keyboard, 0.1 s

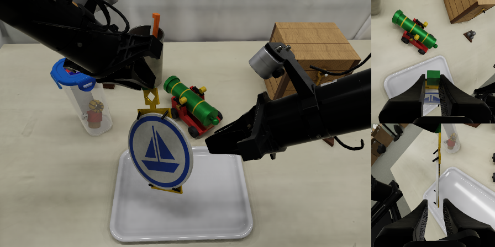R 53 285 202, -77 63 14, 52 48 71, 21. L -62 261 295, 53 81 25, 83 -43 -34, 17. Camera 484, 1 78 63, 100 -2 0

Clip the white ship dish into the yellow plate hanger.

R> r2 w5 k1 e1 j1 z5 L> a1 r5 w4 i1 x17
